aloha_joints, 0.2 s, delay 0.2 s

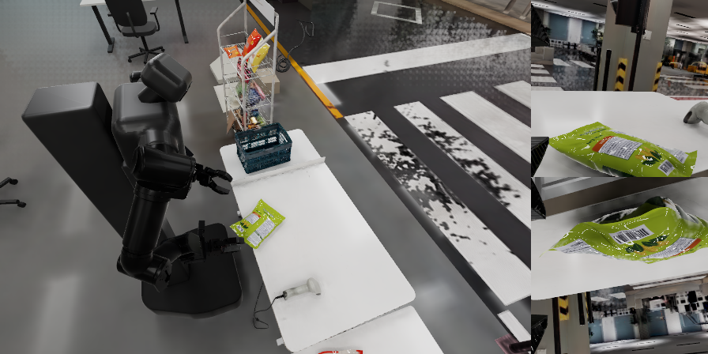R joints 29 -29 48 -88 35 34 -60, 182 -221 75, 96 -10 -24, 22 -18 96, 84. L joints 2 53 -85 -113 -50 38 37, 204 48 170, 78 -59 -21, -27 -1 -96, 80. Camera 103 -732 1139, 22 61 -76, 94 -34 0
[0.028, 0.924, -1.485, -1.966, -0.879, 0.663, 0.648, 0.84, 0.513, -0.506, 0.846, -1.540, 0.618, 0.587, -1.047, 0.88]

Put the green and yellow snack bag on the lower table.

[0.028, 0.924, -1.485, -1.966, -0.879, 0.663, 0.648, 0.84, 0.437, -0.446, 0.894, -1.354, 0.684, 0.584, -1.103, 0.88]
